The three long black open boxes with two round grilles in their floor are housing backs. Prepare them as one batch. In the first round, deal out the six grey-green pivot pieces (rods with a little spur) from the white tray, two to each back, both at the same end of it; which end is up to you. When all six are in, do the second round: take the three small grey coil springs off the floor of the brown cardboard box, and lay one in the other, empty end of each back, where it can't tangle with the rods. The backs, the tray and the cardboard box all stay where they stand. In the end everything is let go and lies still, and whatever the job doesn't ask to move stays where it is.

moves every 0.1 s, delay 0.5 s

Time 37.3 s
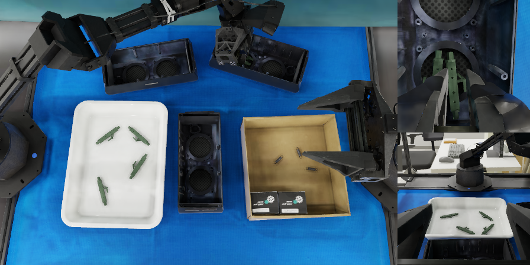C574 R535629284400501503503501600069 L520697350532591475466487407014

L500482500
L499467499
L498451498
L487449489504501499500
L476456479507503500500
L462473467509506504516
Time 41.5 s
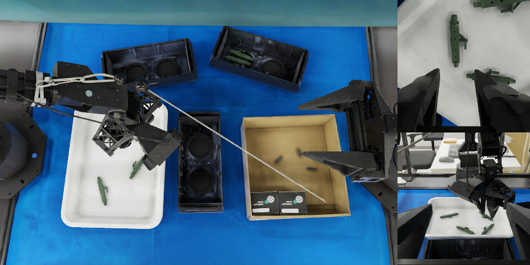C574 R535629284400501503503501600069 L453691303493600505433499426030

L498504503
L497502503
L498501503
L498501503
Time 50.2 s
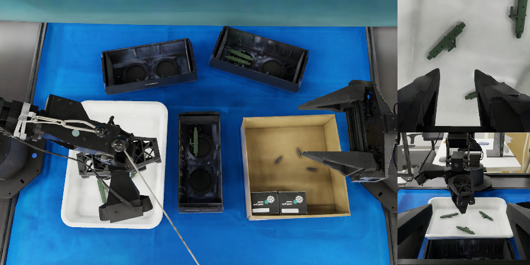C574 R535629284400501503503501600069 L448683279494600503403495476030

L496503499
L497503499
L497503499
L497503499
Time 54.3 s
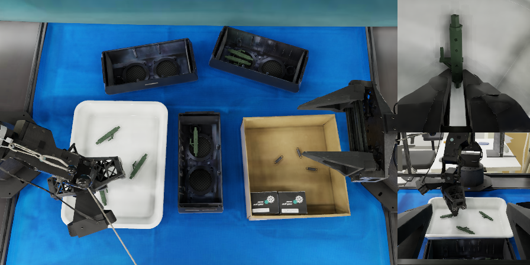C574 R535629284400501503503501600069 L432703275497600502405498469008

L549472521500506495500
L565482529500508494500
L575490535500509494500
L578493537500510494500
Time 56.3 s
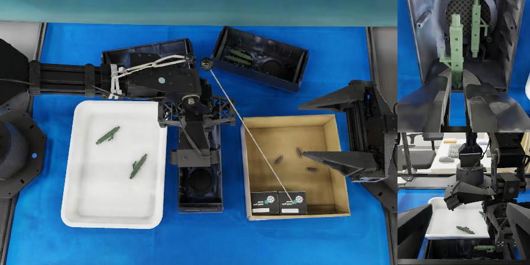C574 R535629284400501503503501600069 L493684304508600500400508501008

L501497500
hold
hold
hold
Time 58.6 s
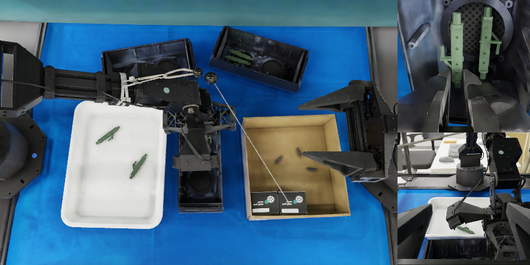C574 R535629284400501503503501600069 L495695305513599501401513500014

L499502501
L499502501
hold
L499501501
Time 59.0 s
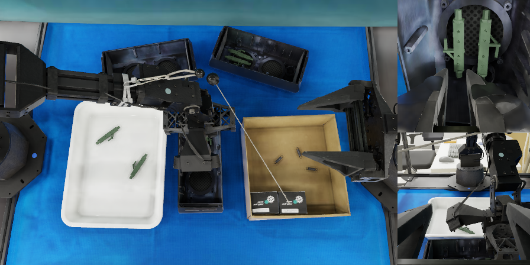C574 R535629284400501503503501600069 L495697304511599500401511500015

hold
hold
hold
hold
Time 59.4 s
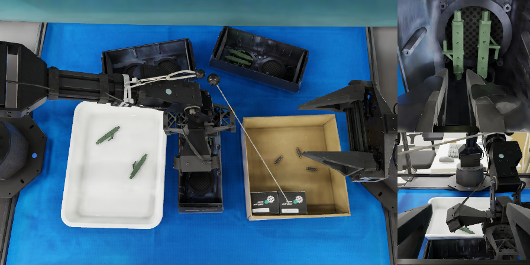C574 R535629284400501503503501600069 L495697305511599500401511500015

hold
L499491500
L499483500
L498467500500498500500
L500450501500496498500
L492452501499484498500
L483463501498474499500
L470479501497463501515
L460490501496456503515
L454495501496451503509
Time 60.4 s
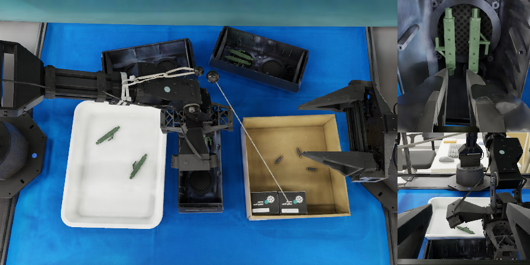C574 R535629284400501503503501600069 L492691304508600499400508499015

L454497500496451503500
L453498500497450503500
L453500499497450504500
L454501499498451504500
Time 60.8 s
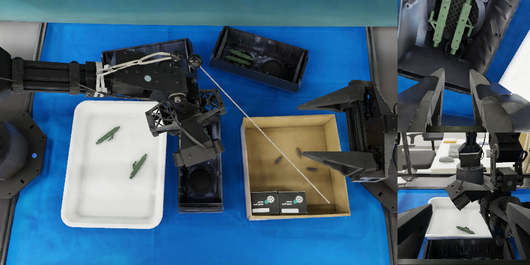C574 R535629284400501503503501600069 L483683304506600499410505457028

L454501499498451504500
L453501500499451505500
L453502500500450505500
L456503500500454505500
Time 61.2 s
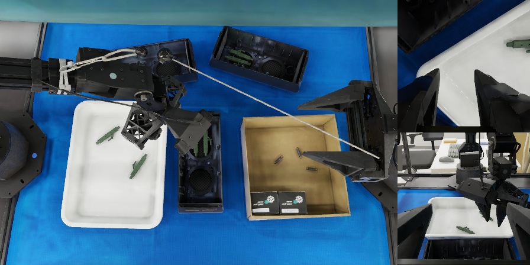C574 R535629284400501503503501600069 L467683303501600498455498411030

L459504500501458505500
L469503500501469504500
L477503500501478504500
L487502500500489503500
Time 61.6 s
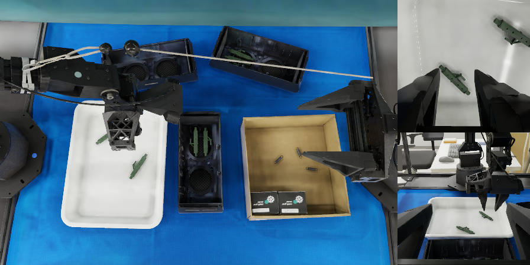C574 R535629284400501503503501600069 L451683303496600496518497402030

L494502501500496502500
L497502500
L497503500
L497502500
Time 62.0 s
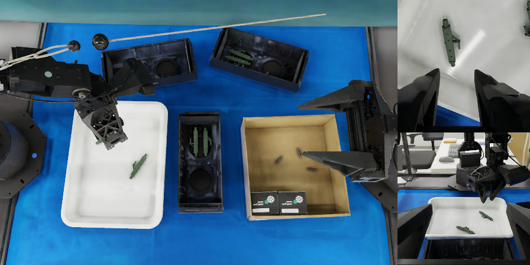C574 R535629284400501503503501600069 L441684303494600495558499418030

L497502500
L499501501
L499501500
hold
L497507498
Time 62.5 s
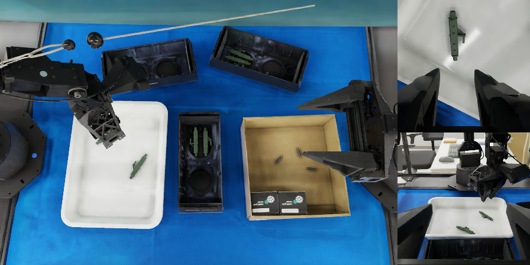C574 R535629284400501503503501600069 L440684303493600494560500420030

L494513497500499500500
L490525495
L487535492500499500500
L489538492
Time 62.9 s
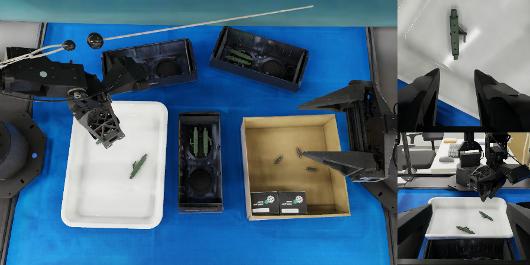C574 R535629284400501503503501600069 L439684303493600494561500421030

L493537494
L497528495
L498520497
L499511497
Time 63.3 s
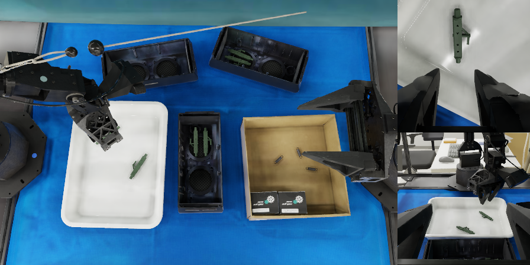C574 R535629284400501503503501600069 L436691302493600495562500422030

L499505497
L499502497
L499502497
L499502497
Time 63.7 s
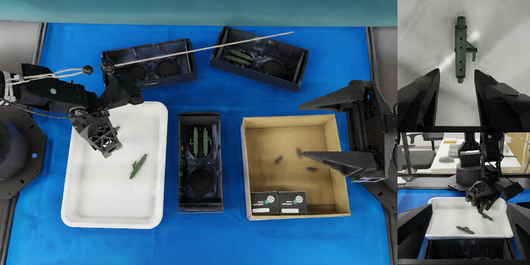C574 R535629284400501503503501600069 L434701301493600495563500422030

L499502497
L499502498
hold
hold
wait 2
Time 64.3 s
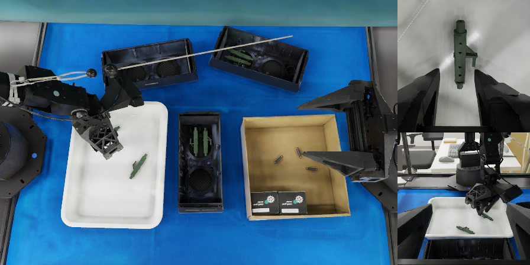C574 R535629284400501503503501600069 L434703301493600495563500422030

L500500500500500500476
L500500500500500500476
L501499500500500500488
hold
hold
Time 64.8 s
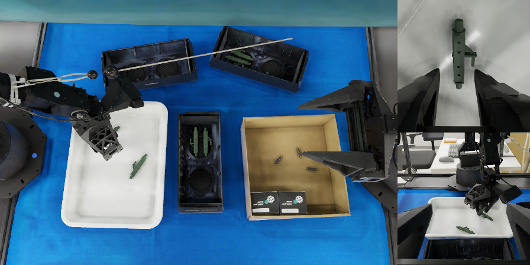C574 R535629284400501503503501600069 L434703301493600495563500422030

hold
L501491500
L500484500
L503467501
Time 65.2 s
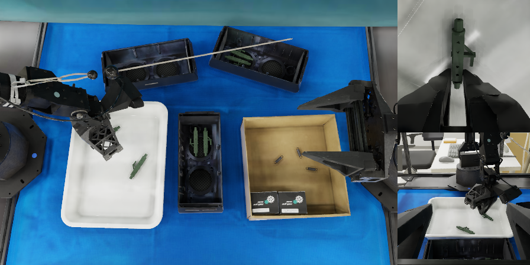C574 R535629284400501503503501600069 L434703300493600495562500422009

L505455501
L507454507500501498500
L508459513500503498500
L514469533497510497500
L518478550495516496500
L520488565493519495500
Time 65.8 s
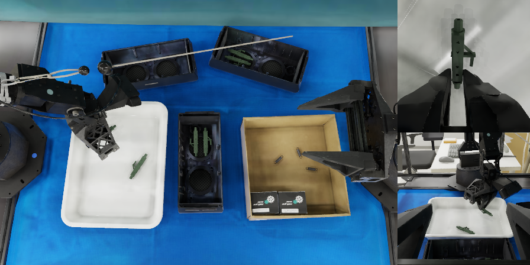C574 R535629284400501503503501600069 L433694300491599494562501421009

L522494570492521495500
L522498567492519495500
L520498562493517495500
L516497547495513495500
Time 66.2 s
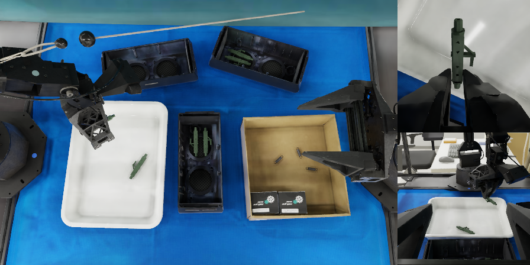C574 R535629284400501503503501600069 L436684308491599491549496413009

L512496535497508496500
L508495521499504497500
L505495511
L504495507
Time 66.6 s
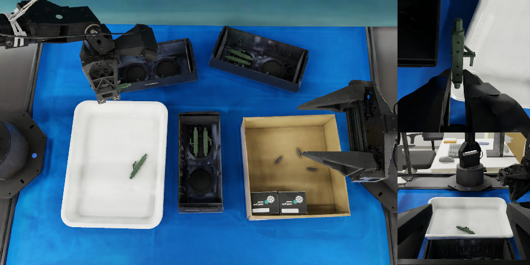C574 R535629284400501503503501600069 L442684329492598482523484404009

L504494506501499497500
L503494506501499497500
L504494506501499497500
L502495505
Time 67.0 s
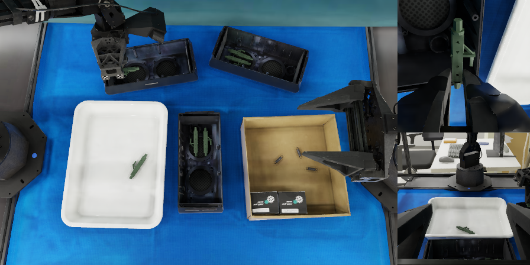C574 R535629284400501503503501600069 L445684337492597479515480403008

L501496503
L501497502
L501497501
L501497501
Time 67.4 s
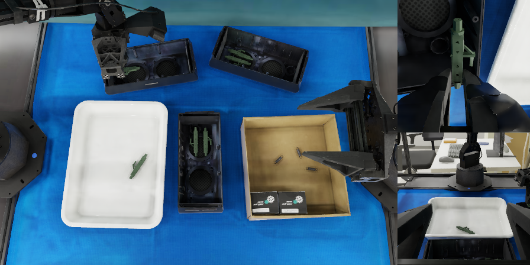C574 R535629284400501503503501600069 L445684337493597478515479403008

hold
hold
hold
hold
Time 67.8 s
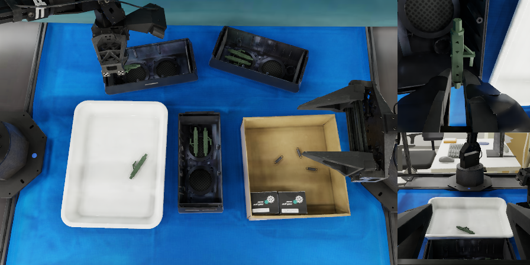C574 R535629284400501503503501600069 L445683338494598479515480403008

L497508501
L494516503501500501500
L493532502
L493547498
L494544497498500502500
L494534495498500502500
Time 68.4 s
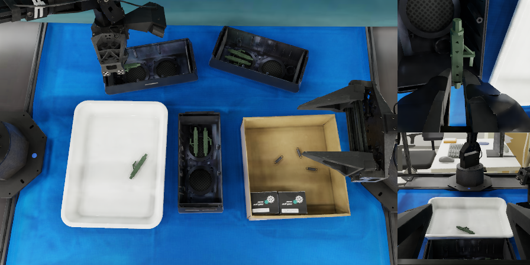C574 R535629284400501503503501600069 L446683338495598479515480403008

L496520496498500502500
L498511497498500502500
L497508497498500503500
L497506497498500502500
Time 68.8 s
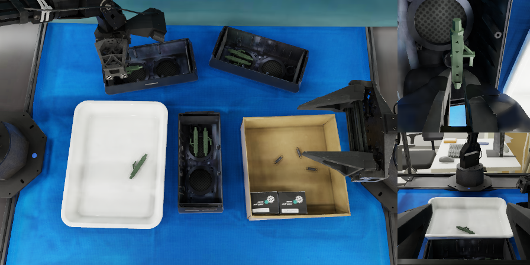C574 R535629284400501503503501600069 L445693340496598481515482403008

L498505498499500502507
L498505498499500502507
L498504498499500501505
L498505498
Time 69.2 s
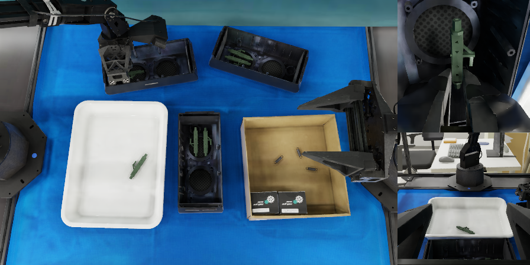C574 R535629284400501503503501600069 L445696340496598480515481403008

L499504498
L499503498
L499502499
hold
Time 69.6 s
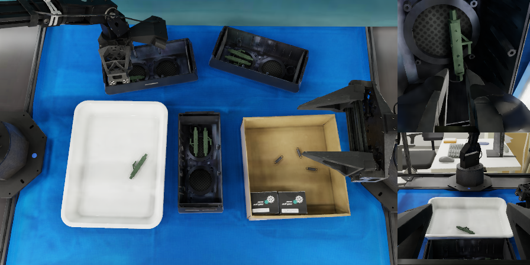C574 R535629284400501503503501600069 L445697340495598480515481403014

hold
hold
L500491499
L499481499
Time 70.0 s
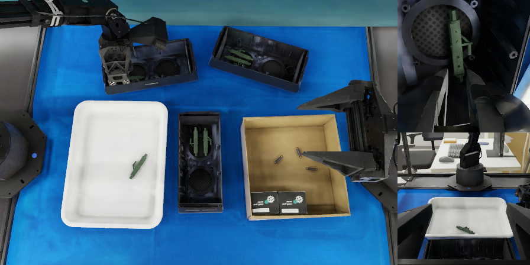C574 R535629284400501503503501600069 L445697340495598480515481403014

L500466498500499500500
L504455498502498499500
L509460481505492500500
L513468462507486501500
L518483439508482502516
L518494426508478502516
L517501421509476501509
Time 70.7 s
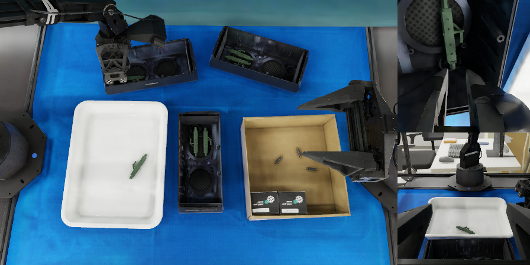C574 R535629284400501503503500600069 L444690338493597478517479404014

L517503420509475501500
L515503426509477500500
L514503431508479500500
L510502449506485499500
